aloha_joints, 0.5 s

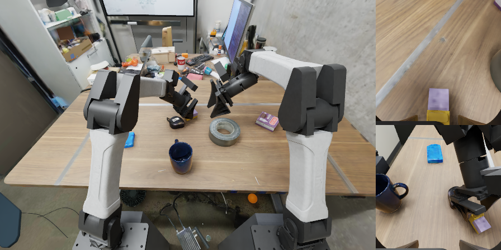R joints 10 127 116 -75 -56 -83, 411 -58 131, -11 82 -56, 99 11 -4, 63. L joints -16 130 98 -22 30 32, 499 43 30, 36 -62 -70, -85 -52 3, 62. Camera -61 26 545, 69 2 -73, 2 -100 -1
[-0.271, 2.267, 1.706, -0.378, 0.522, 0.560, 0.84, 0.178, 2.217, 2.017, -1.310, -0.974, -1.457, 0.85]

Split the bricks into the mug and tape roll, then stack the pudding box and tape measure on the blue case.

[-0.271, 2.261, 1.706, -0.378, 0.522, 0.560, 0.30, 0.188, 2.227, 2.032, -1.315, -0.989, -1.470, 0.85]
